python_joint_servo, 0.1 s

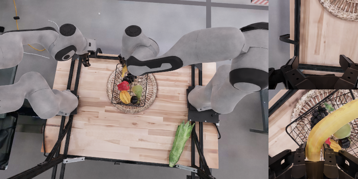R joints -15 2 -5 -133 17 137 52, 174 35 224, -16 14 -98, -68 -74 1, 31. L joints 31 -28 28 -168 21 142 -4, 267 279 182, 1 -1 -100, -100 1 -1, 85. Camera -143 2 1130, 20 -1 -98, -4 -100 0
right.servo_j([-0.269, 0.036, -0.090, -2.314, 0.299, 2.389, 0.916])
right.gripper.move(0.031)
left.servo_j([0.533, -0.490, 0.497, -2.938, 0.367, 2.478, -0.063])
left.gripper.move(0.085)

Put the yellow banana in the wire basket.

right.servo_j([-0.258, 0.050, -0.082, -2.277, 0.301, 2.386, 0.961])
right.gripper.move(0.000)
left.servo_j([0.518, -0.525, 0.523, -2.952, 0.396, 2.446, -0.064])
